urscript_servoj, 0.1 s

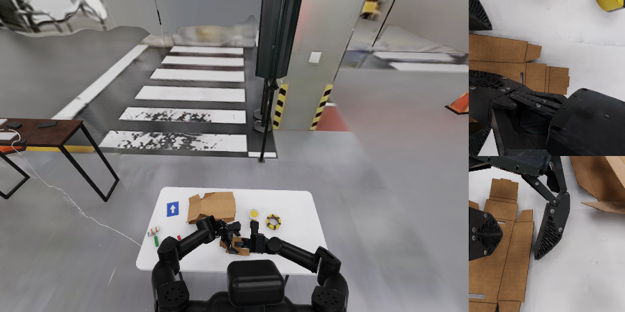R joints -46 -33 79 -90 -117 20 -33, 413 37 24, 25 53 -81, 7 -85 -53, 0. L joints -50 29 -77 -70 20 17 -54, 417 13 5, -16 -61 -78, -99 9 14, 108. Camera -52 58 1299, 70 1 -71, 3 -100 2
servoj([-0.7987, -0.5786, 1.3812, -1.5729, -2.0349, 0.3515, -0.5775]) # right
rq_move(255) # right
servoj([-0.8813, 0.5043, -1.3466, -1.2205, 0.3480, 0.2987, -0.9394]) # left
rq_move(0) # left

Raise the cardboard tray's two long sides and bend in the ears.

servoj([-0.7750, -0.5737, 1.3517, -1.5664, -2.0184, 0.3707, -0.5855]) # right
servoj([-0.8614, 0.5494, -1.3482, -1.3015, 0.3482, 0.3161, -0.9018]) # left
